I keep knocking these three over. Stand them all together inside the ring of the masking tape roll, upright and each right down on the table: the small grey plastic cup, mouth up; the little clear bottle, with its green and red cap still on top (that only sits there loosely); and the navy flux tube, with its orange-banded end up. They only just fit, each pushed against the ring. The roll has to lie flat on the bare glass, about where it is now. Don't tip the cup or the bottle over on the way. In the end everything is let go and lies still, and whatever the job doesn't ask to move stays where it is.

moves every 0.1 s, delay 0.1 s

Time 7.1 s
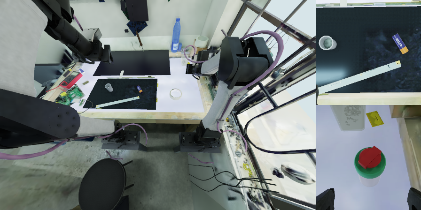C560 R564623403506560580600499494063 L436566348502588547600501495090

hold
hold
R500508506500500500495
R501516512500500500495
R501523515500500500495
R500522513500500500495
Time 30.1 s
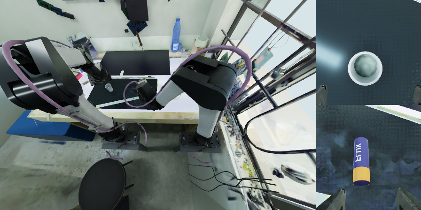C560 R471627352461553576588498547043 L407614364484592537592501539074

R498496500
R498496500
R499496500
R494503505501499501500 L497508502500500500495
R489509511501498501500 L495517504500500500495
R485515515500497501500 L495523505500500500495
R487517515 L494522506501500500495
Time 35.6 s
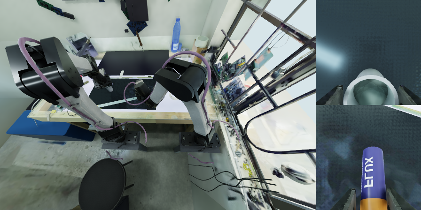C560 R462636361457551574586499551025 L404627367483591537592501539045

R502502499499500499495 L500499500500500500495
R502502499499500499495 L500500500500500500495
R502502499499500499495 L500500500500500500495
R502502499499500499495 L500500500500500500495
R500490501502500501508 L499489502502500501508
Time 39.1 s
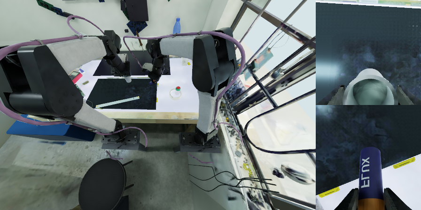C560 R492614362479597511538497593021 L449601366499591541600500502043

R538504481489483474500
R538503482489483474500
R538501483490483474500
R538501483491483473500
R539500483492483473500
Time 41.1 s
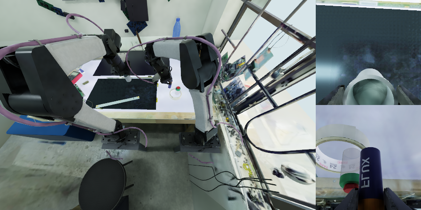C560 R519616360545589509488496599021 L449601366499591542600501502043

R509494488496497494500
R509494487496498494500
R508494488496498494500
R508494488496498494500
R508494488496498494500
R508494488496498494500
R508494488496498494500
R508494488496498494500
R508495488496498495500
R507495490497499496500
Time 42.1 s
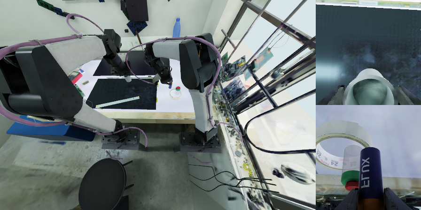C560 R520616359548587509486498599021 L449601366499591541600501502043

R505495494498499498500
R503494497
R502495497
R502495497
R502495497
R502495497
R502495497
R502495498
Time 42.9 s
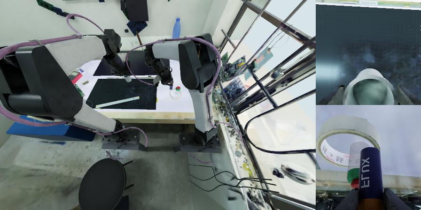C560 R521616357550586507485501599021 L449601366499591541600501502043

R501495499
R500496500
R500497500
R500498500
R500498500
R505500492
R511502484
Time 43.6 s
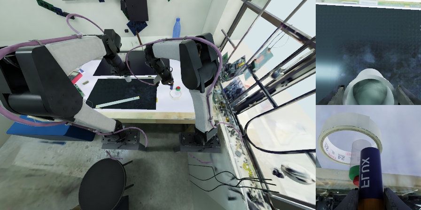C560 R522616356550586506485501599021 L449601366499591541600501502043

R511507484
R506512492503500502500
R500518501504500502500
R497522505503500502500
R495520511504500502500
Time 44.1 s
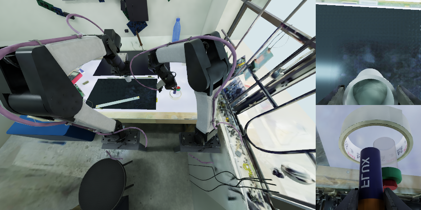C560 R527619349552585505485504599021 L449601366499591541600501502043

R494519514503500502500
R495518516
R496518516
R497516515
R496514516
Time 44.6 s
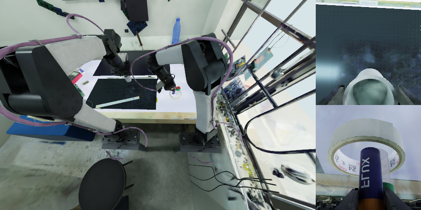C560 R525623352550586507484502599021 L449601366499591541600501502043

R497512515
R498512514
R499515511
R499516510
R499515509
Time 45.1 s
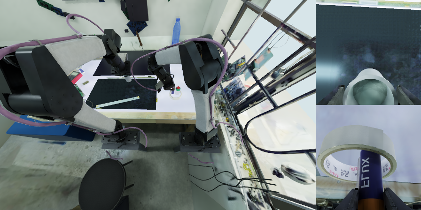C560 R525625354550586508483501599021 L449601366499591541600501502043

R500513508
R500512506
R500511506
R501511506
R501511506
R501511505
R501511505
R501511505
R501511505
R501511505
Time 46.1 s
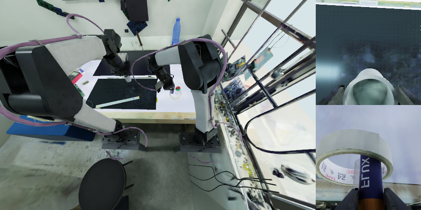C560 R524626355550586508483500599021 L449601366499591541600501502043

R500509505
R499505504
R498501504
R498500503
R498500503
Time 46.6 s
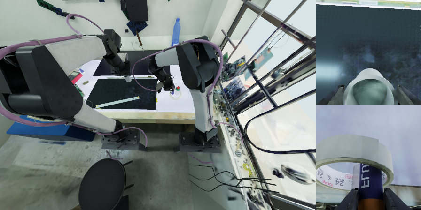C560 R525628355551586507484501599021 L449601366499591541600501502043

R498500503
R498500503
R498501503
R498500502
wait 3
R499500501500501501514
R499500501500501501512
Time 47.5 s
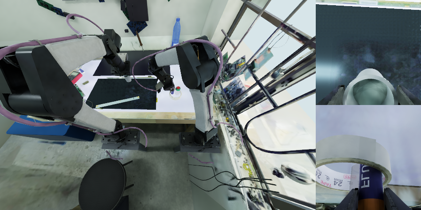C560 R525628356550586507484501599023 L449601366499591541600501502043

R499501500500501501507
hold
R499501499
R500501498
R495493498
R491484497
R490470496
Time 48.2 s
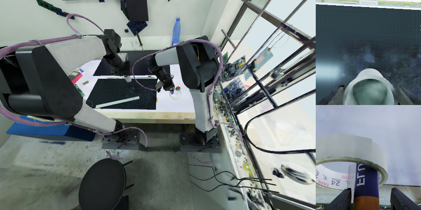C560 R524627357550586508484499599033 L449601366499591541600501502043

R494461493
R497468490497501500500
R514475490496505502500 L505500499
R530481491496508505500 L509500498500502500500
R540480495497511508500 L513500498
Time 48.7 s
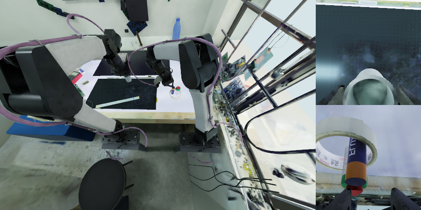C560 R523618359549587508486499599033 L450601366499591541600501501043

R533481495499508508500 L509500498
R530484495499507509500 L514499497500502500500
R528490495499506510500 L519500496500503500500
R533493498499507511500 L526500494500504500500
R529492499500506510500 L521500495
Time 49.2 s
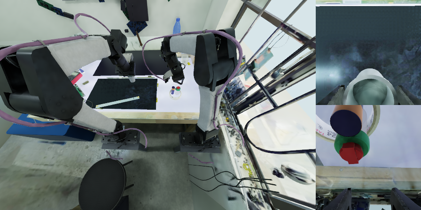C560 R539614360543590499500501600033 L457601365502591541600501494043

R529491500501506510500 L523499494501503500500
R528491501502506511500 L527499494501503500500
R532491501502507512500 L535500493501505500500
R526491500503506511500 L528499496501504500500
R526490501503506511500 L528500497501503500500
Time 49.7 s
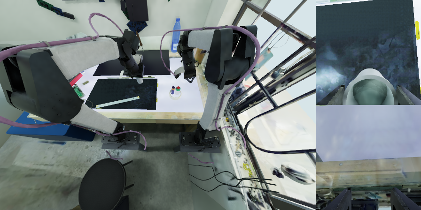C560 R555614362534594494513502599033 L471601361506591541599500484043

R526489503504506511500 L530500498501504500500
R530489505505507512500 L538500498501505501500
R521488506505505510500 L529500501501503500500
R518488507505504509500 L529499504501503500500
R515490507505503509500 L531498503502503500500
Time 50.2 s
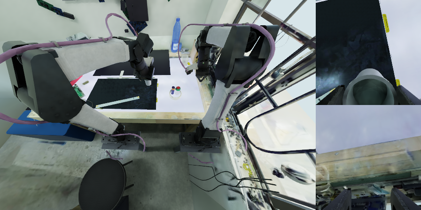C560 R570612363525597492525502597033 L484602357510591540597501474043

R517492506504504510500 L540497503502505500500
R520495504503505509500 L546498500501507500500
R518497503502505508500 L545498501501506499500
R512500502501503508500 L543499501501505500500
R503501501500501507500 L543500499501505500500
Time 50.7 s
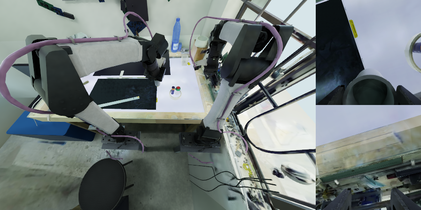C560 R581609366518598496533498595033 L501601355515591539593500463043

R496500500500500506500 L544500499501506500500
R492500499499499505500 L542501499501506500500
R492500499499499504500 L542501499501506501500
R493500500500499504500 L540501499501505501500
R493500499500499503500 L534501500501504501500
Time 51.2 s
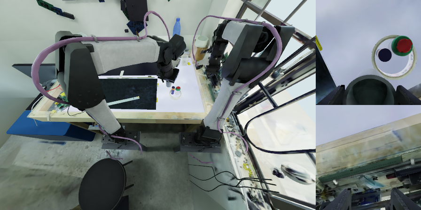C560 R582610366515599496533499594033 L519601352520590538588500452043

R493500499500499503500 L527506500501503501500
R493500499500500503500 L520509500500502501500
R493500499500500503500 L516510501
R493500499500500503500 L512510502
R494500499500500503500 L508510503
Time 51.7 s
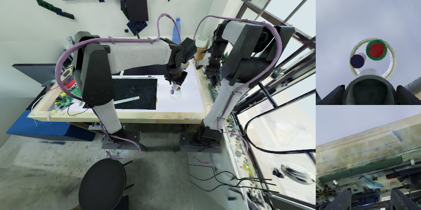C560 R582610366515599496533499594033 L528604349522591535584501446043

R494500499500500503500 L505510504
R494500499500500503500 L503511504
R494500499 L501512502
R495500499 L501512502
R495500499 L501513501
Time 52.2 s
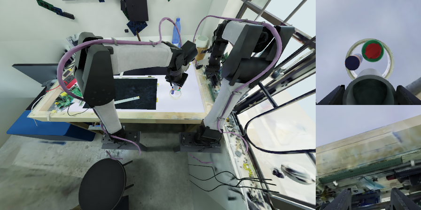C560 R581610366514599496533499594033 L529606349522591536584500446043

R495500499 L501512501
R495500499 L501508503
R495500499 L502505504
R495500499 L502502505
R496500499 L501502504
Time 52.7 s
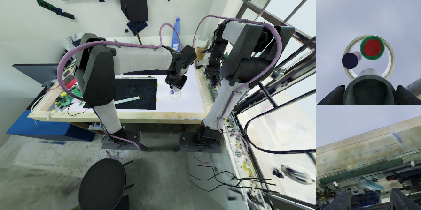C560 R581610366514599496533499594033 L528609348522591535584501446043

R498499499 L501502504
L501503504
L500503504
L500502504
L500503504
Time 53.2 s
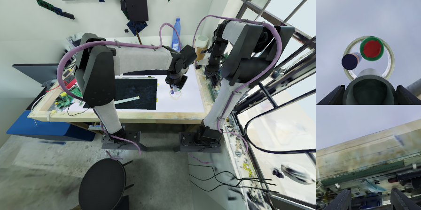C560 R580610366512599495533500594033 L529609348522591536584500447043

L500503503
L500503503
L500502503
L501502504
L501502504
L501502504
L501502503
L501502504
L501502503
L501502503
L501502503
L501502503
L501502503
L501502503
L501502502
L501502502
L501503501
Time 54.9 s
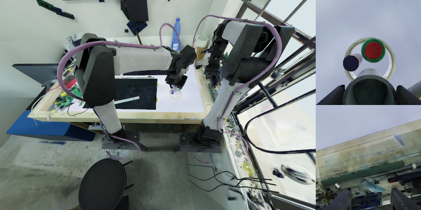C560 R580610366512599495533500594033 L529609349522590537585501447043

L500503501
L500503501
L500503501
L502508499
L504514497
L504519497
L503523497
L501523498
L501521500
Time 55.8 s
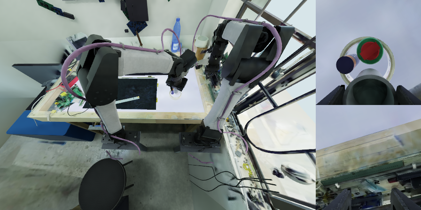C560 R580610366512599495533500594033 L530613348522590537585501448043

L501520500
L502520501
L501521500
L501521500
L501515499
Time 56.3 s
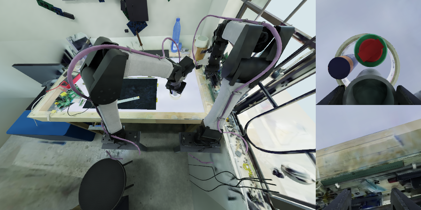C560 R580610366512599495533500594033 L529620348522590537585501448043

L501513498
L500511497
L499511497
L499511497
L500511498
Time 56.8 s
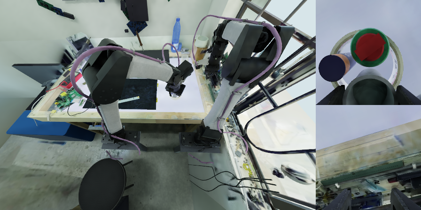C560 R580610366512599495533500594033 L529624347522590537585501448043

L500511498
L499513498
L499514498
L499512498
L499509498
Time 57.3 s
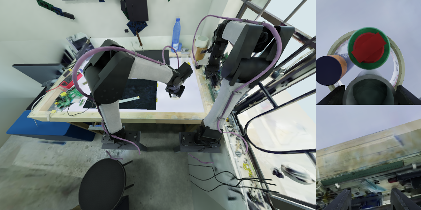C560 R580610366512599495533500594033 L530626347522590538585501448043

L499507498
L499506498
L498506497
L498506497
L498506497
L498506498
L498506498
L498505498
L498506498
L498506498
L498506498
L498505498
L498506498
L498505498
L498505497
L498505498
L498505498
L498504498
